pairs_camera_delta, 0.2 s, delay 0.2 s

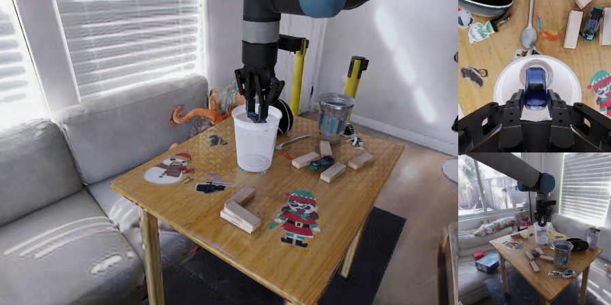R 64 -99 714, 0 86 52, 64 40 -66, 30. Camera 431, 0 -86 -52

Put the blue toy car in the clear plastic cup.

position x=+1 y=+34 z=+19 rotation rx=+0.0 ry=+0.1 rz=-0.1 grip=-30
